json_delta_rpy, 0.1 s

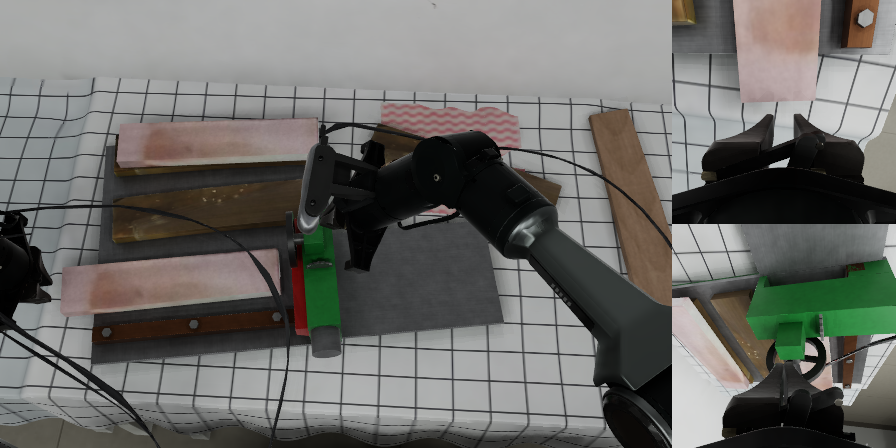R 325 41 178, 13 53 -84, -99 6 -12, 0. L 252 420 65, 2 -9 -100, -98 -18 0, 16. Camera -12 -8 876, 43 6 -90, 8 -100 -2

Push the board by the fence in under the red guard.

{"right": {"position": {"x": -1.9, "y": 13.7, "z": 0.5}, "rotation": {"roll": 0.0, "pitch": -1.0, "yaw": 1.0}}}
